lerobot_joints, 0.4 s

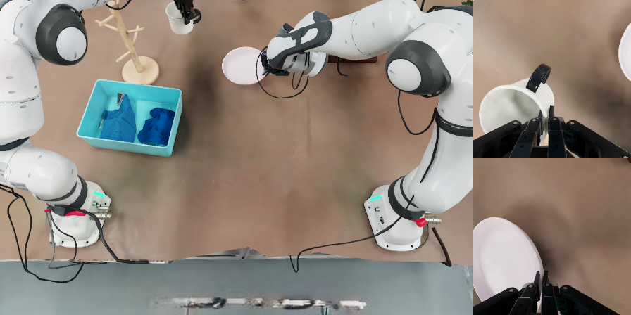R joints 40 28 1 -120 45 166 22, 506 -106 67, 16 38 -91, -36 -84 -41, 5. L joints -17 37 -17 -80 19 117 12, 652 198 182, 8 8 -99, -76 -64 -11, 8. Camera -282 10 1094, 39 0 -92, 1 -100 1
{"right_j1.pos": 39.6, "right_j2.pos": 28.5, "right_j3.pos": 0.9, "right_j4.pos": -119.8, "right_j5.pos": 44.6, "right_j6.pos": 165.9, "right_j7.pos": 21.7, "right_grip.pos": 6, "left_j1.pos": -17.3, "left_j2.pos": 37.4, "left_j3.pos": -17.0, "left_j4.pos": -80.3, "left_j5.pos": 19.0, "left_j6.pos": 116.7, "left_j7.pos": 11.6, "left_grip.pos": 9}

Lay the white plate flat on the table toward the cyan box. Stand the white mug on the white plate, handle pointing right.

{"right_j1.pos": 37.8, "right_j2.pos": 35.3, "right_j3.pos": 3.4, "right_j4.pos": -115.5, "right_j5.pos": 46.4, "right_j6.pos": 168.9, "right_j7.pos": 19.5, "right_grip.pos": 0, "left_j1.pos": -19.1, "left_j2.pos": 35.0, "left_j3.pos": -18.1, "left_j4.pos": -84.9, "left_j5.pos": 21.6, "left_j6.pos": 120.2, "left_j7.pos": 14.1, "left_grip.pos": 0}
